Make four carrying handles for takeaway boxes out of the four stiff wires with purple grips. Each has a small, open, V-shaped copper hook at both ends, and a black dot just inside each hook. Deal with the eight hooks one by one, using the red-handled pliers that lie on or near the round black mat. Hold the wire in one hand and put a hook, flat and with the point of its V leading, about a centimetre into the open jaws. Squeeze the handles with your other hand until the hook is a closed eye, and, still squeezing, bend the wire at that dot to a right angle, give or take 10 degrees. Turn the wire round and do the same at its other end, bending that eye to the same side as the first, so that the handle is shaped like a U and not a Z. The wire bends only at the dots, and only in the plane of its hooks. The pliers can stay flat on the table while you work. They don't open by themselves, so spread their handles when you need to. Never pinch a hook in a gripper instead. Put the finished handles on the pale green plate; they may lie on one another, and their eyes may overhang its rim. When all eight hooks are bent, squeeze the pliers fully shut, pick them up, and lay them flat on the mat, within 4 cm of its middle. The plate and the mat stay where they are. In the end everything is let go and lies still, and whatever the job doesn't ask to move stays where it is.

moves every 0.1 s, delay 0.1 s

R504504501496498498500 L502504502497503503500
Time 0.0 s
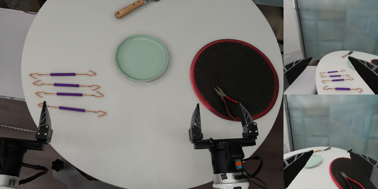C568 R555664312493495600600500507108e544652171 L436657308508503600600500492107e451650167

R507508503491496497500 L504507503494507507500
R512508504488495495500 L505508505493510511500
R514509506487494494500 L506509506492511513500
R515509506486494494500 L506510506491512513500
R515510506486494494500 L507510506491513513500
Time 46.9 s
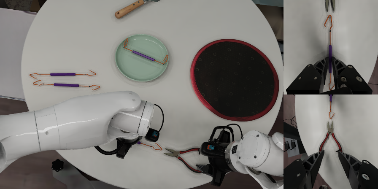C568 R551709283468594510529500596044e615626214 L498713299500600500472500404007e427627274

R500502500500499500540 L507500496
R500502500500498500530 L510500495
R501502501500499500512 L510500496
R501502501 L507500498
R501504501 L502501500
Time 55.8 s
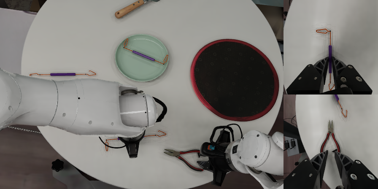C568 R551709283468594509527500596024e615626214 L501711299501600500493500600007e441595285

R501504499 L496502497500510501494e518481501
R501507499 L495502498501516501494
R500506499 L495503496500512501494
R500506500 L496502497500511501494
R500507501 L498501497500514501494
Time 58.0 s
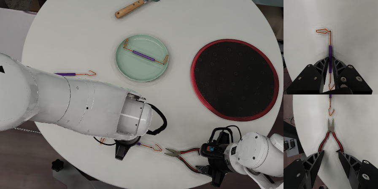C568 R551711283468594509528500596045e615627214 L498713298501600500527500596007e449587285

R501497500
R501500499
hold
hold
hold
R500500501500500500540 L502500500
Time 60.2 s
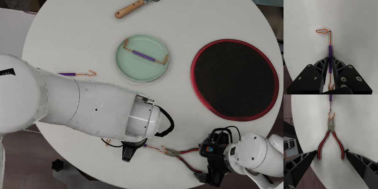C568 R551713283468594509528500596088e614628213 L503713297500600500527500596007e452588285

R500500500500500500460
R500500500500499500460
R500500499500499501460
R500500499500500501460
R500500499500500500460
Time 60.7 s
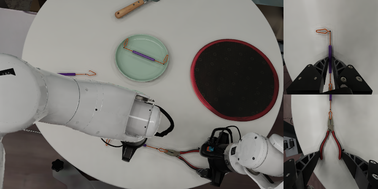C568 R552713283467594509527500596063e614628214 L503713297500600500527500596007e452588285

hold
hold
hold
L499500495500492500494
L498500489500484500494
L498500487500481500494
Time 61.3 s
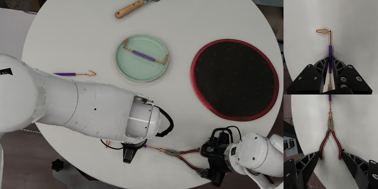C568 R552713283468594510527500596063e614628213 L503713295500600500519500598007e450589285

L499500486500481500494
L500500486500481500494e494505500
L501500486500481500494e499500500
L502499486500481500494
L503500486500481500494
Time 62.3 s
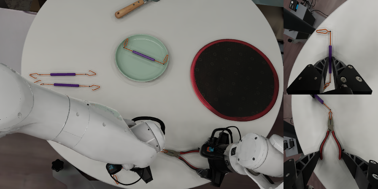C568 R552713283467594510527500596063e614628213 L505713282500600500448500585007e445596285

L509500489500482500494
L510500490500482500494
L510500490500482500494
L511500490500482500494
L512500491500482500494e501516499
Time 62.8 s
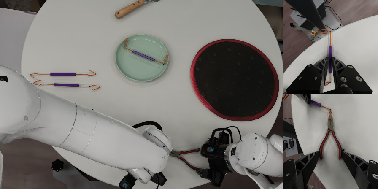C568 R552713283467594509527500596063e614628213 L509713277500600500421500561007e447600285

L512500493500483500494e501516498
L511500494499486499494
L509500495500489499494
L505500497500494500494
L505500497500495500494
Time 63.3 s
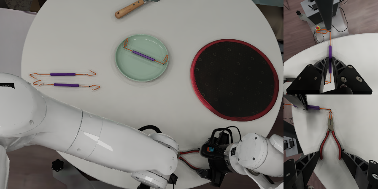C568 R552713283467594509527500596063e614628213 L514713274500600500407500538007e448606284

L507500497500492500494
L508500497499491500494
L508500497499492500494
L505500498500496500494
L503500499
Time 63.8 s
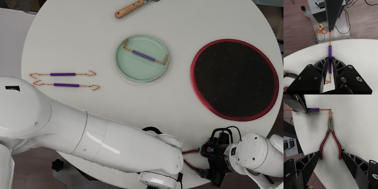C568 R552713283467594509527500596063e614628213 L516713273499600500403499524007e449608284

L502500499
hold
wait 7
R500500500500500500514 L501500500
R500499500500500500511 L501500501
R500496500500500500508 L499498502
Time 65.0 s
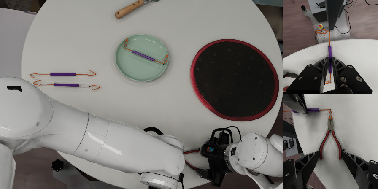C568 R552713283467594509527500596068e614628213 L517713273500600500403500524007e450608284

R500493500 L494496504
R501490500 L492491504
R501489500 L491487504
R502493500 L482483508
R501498500 L473480511500498500494
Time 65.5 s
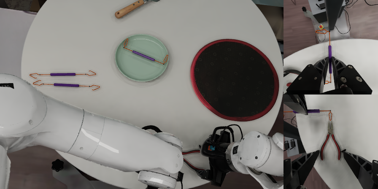C568 R551709283467594510527500596073e615626214 L515708273500600500403500525007e447606284

L478486521501493498494
L487492529502489497494
L493497533503487496494
L497499536503486495494
L497500536503486496494e484509496
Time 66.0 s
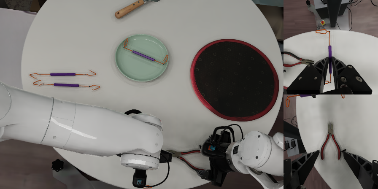C568 R551709283467594509527500596073e615626214 L509703285506600503401506511007e436602284

L497500535503485496494e486510496
L497501534502485495494
L497500535502485495494
L496500535503485495494
L497500535503486495494
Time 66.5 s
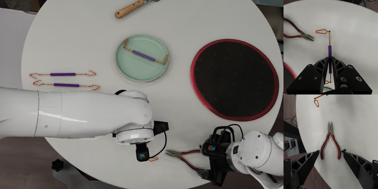C568 R551709283467594509527500596073e615626214 L510703302515598510402516487007e431605282

L496501534502485496494
L496501534502485495494
L497501534502486495494
L496501535502485496494
L497500534503485495494e499514497
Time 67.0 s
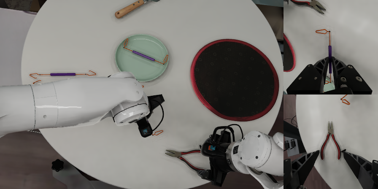C568 R551709283467594509527500596073e615626214 L510703319520596519411526464007e429609281

L499500533503486495494e500515497
L497501533502486495494
L498500534502486495494
L498501533502486495494
L498501532502486495494
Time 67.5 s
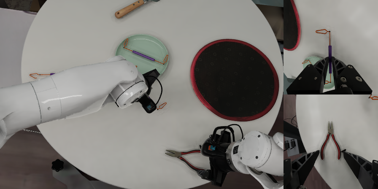C568 R551709283467594509527500596073e615626214 L510703337524592530425537445007e431614280

L498501532502486495494
L499500533502486495494
L499500533502486495494
L499501532502486495494
L499501531502486495494
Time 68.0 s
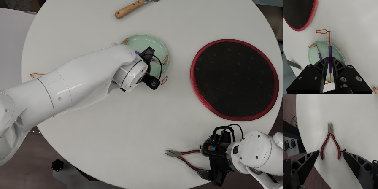C568 R551709283467594509527500596073e615626214 L510702354524588540445547431007e438618280

L499501528502488496494
L499501519501492497494
L499503514500493498494
L498505514500494498494
L499506512501495498494e513509497
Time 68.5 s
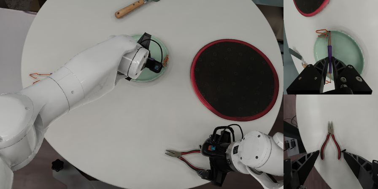C568 R551709283467594509527500596073e615626214 L510703366523585547461552424007e445621280

L498505507500496499494e508507497
L499506502
L499507501
L498509500
L498509499
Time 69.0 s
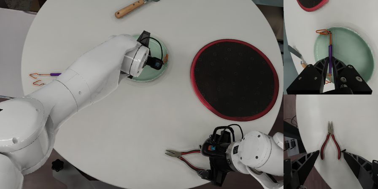C568 R551709283467594509527500596073e615626214 L510706369522585548465553423007e450624279

L498508500
L498506500
L497503500
L497502500
L497501500
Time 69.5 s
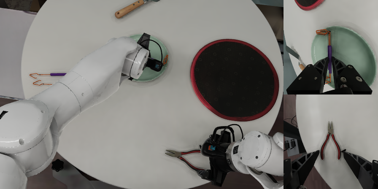C568 R551709283467594509527500596073e615626214 L510708368522585548465553423007e451625279

L497501500
L497501500
L498501500
L498501500
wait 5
R500500500500500500460 L499500500500500500520
R500500500500500500460 L500500500500500500520
R500500500500500500465 L500500500500500500514
R500500500500500500484
R500500500500500500494
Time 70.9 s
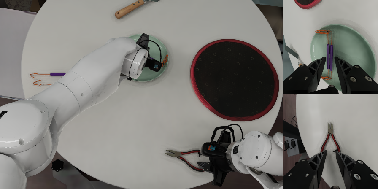C568 R551709283467594509527500596027e615626214 L509709369522585548465553423025e451625279

hold
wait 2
L500495498
L499491495
L491486492500499500500
L485483489498498500500
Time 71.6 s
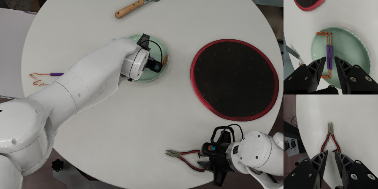C568 R551709283467594509527500596024e615626214 L509707366521585548465552422025e448624279

L476489490495497501500
L469495491494495502500
L466499491493494502500
L467499491492494501500
L466499492492494502500
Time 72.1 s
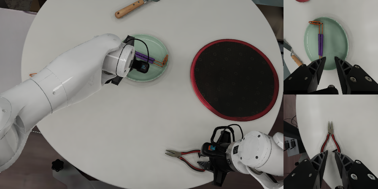C568 R551709283467594509527500596024e615626214 L496704360516591539470542415025e436621279

L465499492493494502500
L466499491493494502500
L466500490492494502500
L467499491492494502500
L466500491493494502500
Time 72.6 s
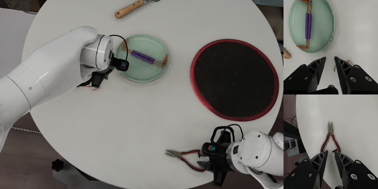C568 R551709283467594509527500596024e615625214 L479705354509596526478527406025e427619278

R501501499 L465500491493494502500e486501495
R502501499 L465500490492494502500e487501495
R503502499500499500500 L467501490492494501500
R503502500 L468501491493494502500
R502501499 L479499496496496501500
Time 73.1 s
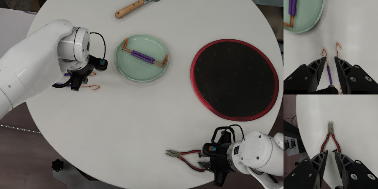C568 R552709283467594509526500596024e616625213 L462705347504599512487512402025e422618275

R501503499 L483499497497497501500
R500504500 L482500496496497501500
R500505500 L481500496496497501500
R500504500 L485499497497497501500
R500502500 L491499499
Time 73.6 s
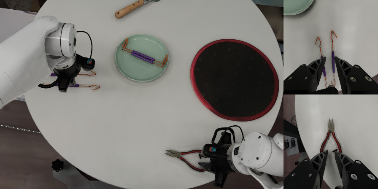C568 R552711282467594509526500597024e615626213 L454706345501600505492505400025e419617275

R500502500 L493499499499499500500
R500503500 L492499498498498500500
R500504500 L491500499
R500503501 L491500500499499501500
R500503501 L491500499498499501500
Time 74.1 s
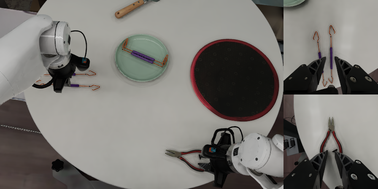C568 R553712282467594509526500597024e615626213 L450706343501600502495502400025e418617274

R499503501 L492499499498498500500
L497499500
hold
hold
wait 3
R500500500500499500529 L500505501
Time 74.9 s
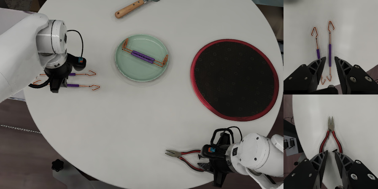C568 R552713283467594509526500597024e615627213 L448706343500600500496500400025e418617275

R500500500500499500529 L499510500
R501500499500500500516 L501512499
R500500499 L502511499
L502507499
L502507499
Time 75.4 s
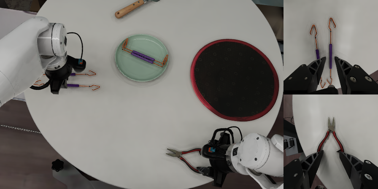C568 R552713283467594509526500597049e615627213 L447710343500600500497500400025e420618275

L501508500
L501509499
L502508499
L502506499
L502503499
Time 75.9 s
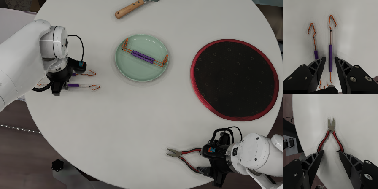C568 R552713283467594509526500597049e615627213 L447713343500600500497500400025e421620275

L501502499
hold
hold
hold
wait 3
R500499500499500500494 L500500500500501500474
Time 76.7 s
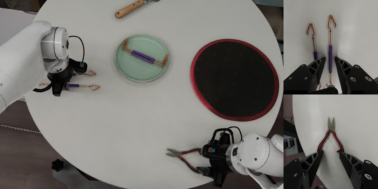C568 R552713283467594509526500597049e615627213 L448713343500600500497500400025e421620275

R500498500499500500494 L500500500500501500474
R501491502 L500499500500500500488
R501484502 L500498500500500500494
R500488502 L501492499500500500494
R500496500 L501486499500500500494
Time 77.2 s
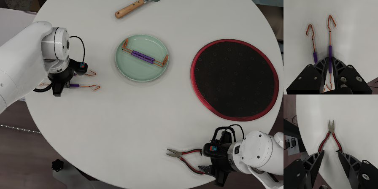C568 R552710283467594508526500597044e616625214 L448713343500600500496500400007e421620275

L507486493501501500494
L514490486500502500494
L520495480500504500494
L522498477500504500494
L524499475500504500494
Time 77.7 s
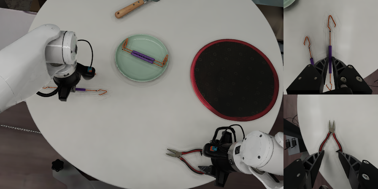C568 R552709282467594508526501597044e616625214 L455708336500600500493500400007e417618273

L523500475500503500494
L524500476500504500494
L523500476500504500494
L524500475500504500494
L524500475500504500494
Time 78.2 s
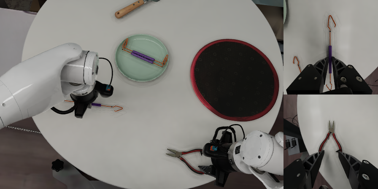C568 R552709282467594508526501597044e616625214 L468708324500600500487500401007e415619272

L525500475500504500494
L526499475500504500494
L526499475500504500494
L526500475500504499494
L527500475499504499494
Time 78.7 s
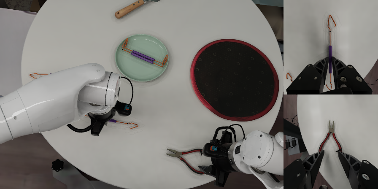C568 R552709282467594508526501597044e616625214 L481708312500600500481500402007e417621272

L526499475499504500494
L525499477500504500494
L521501479500504500494
L516501484
L513503490
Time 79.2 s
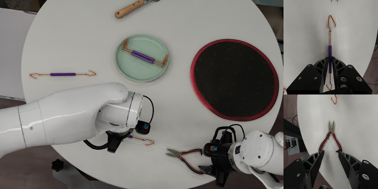C568 R552709282467594508526501597044e616625214 L493708301500600500476500403007e422623273

L512506493
L509507494
L507506496
L504503498
L503503499
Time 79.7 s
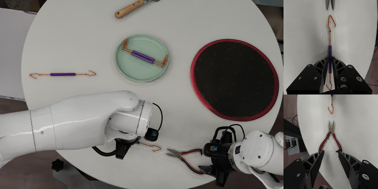C568 R552709282467594508526501597044e616625214 L498710298500600500475500403007e426626274

L504505499
L504506499
L504506499
L503504499
L501502499
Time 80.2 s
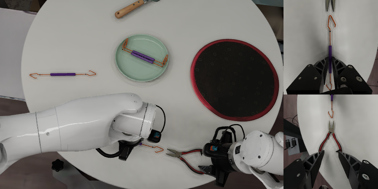C568 R552709282467594508526501597044e616625214 L500712297500600500475500403007e428627274

hold
hold
hold
R500501500500501500540 L504500501
R500501500500501500540 L508500500
R500502500500502500530 L511500498
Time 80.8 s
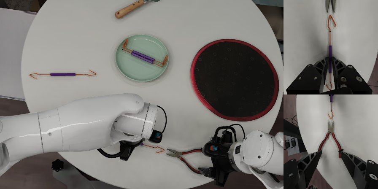C568 R553709283467594509526500597068e616625214 L501713297500600500475500403007e429628274

R500502500500502500511 L510500497
L506500498
R500504500 L503500499
R500507500
R500506500
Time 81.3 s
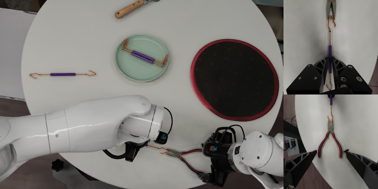C568 R553710282468594509528500596088e616625213 L504713297500600500475500403007e431629274

R500506500
R500507501
R500506500
R500503500
hold
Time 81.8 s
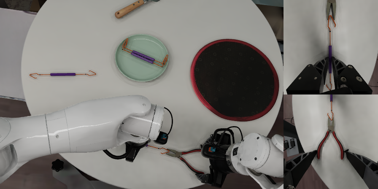C568 R553713282468594509528501596088e615627213 L504713296500600500475500403007e432630274

hold
hold
R500501500500501500460
R500500500500501500460
R500500500500501500460
R499500499500500500460
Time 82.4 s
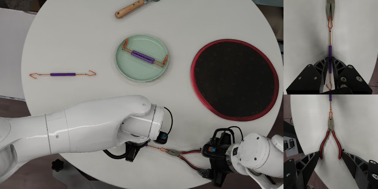C568 R553713283468594510529500596063e615627213 L504713297500600500475500403007e432630274

R499500499500500500460
R500500500500500500460
L502499505500509500494
L504500510500518500494
L506500511500520500494
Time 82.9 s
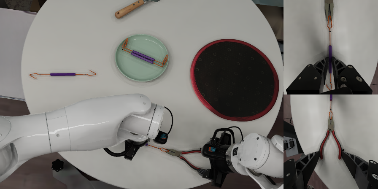C568 R553713283468594510529500596063e615627213 L504713298500600500466500406007e432629274

L506499511500519500494
L507499510500519500494
L508499510500520501494
L509500510500520501494
L510500509500519500494
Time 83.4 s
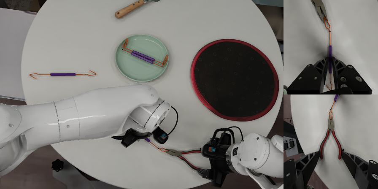C568 R553713283468594510529500596063e615627213 L507713304500600500435500424007e437624278

L511500508500519500494
L511500508500519500494
L512499507501519500494
L512499506501519500494e516489505
L513500505500520500494e517490505
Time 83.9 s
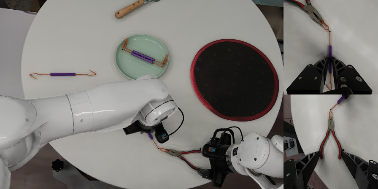C568 R553713283468594510529500596063e615627213 L513713308500600500412500452007e444621280

L514500505500520501494
L514499504500519500494
L514499503500519500494
L514500502500519500494
L515500501501519500494
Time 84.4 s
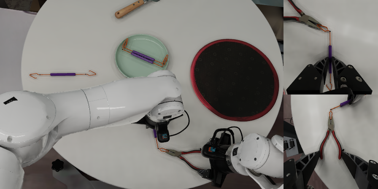C568 R553713283468594509528500596063e615627213 L519713310500600499401500487007e452618281

L509500500501511500494
L508499500500509500494
L510499499500512499494
L510500499500512500494
L506500499500507500494
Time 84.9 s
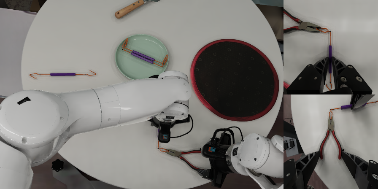C568 R553713283468594509528500596063e615627213 L524713311500600500401500510007e457617281

L506499499500507499494
L507499499500510499494
L508500498500510500494
L507500499500509500494
L505499499500505500494
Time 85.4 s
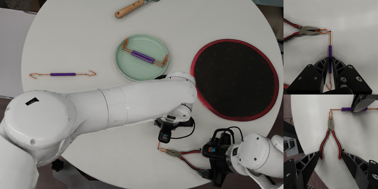C568 R553713283468594509528500596063e615627213 L526713310500600500403500526007e460616281

L502499500
hold
hold
R500500500500500500514
R500500500500500500511 L501499502
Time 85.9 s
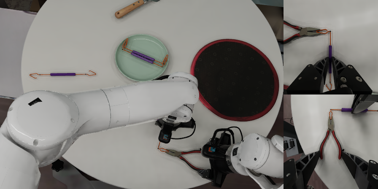C568 R553713283468594509528500596063e615627213 L527713310499600500404500529007e461616281

R500496500500500500508 L500497502
R500493499 L496495503
R499490499 L495491503
R499488499 L493488504
R499492499 L495492503
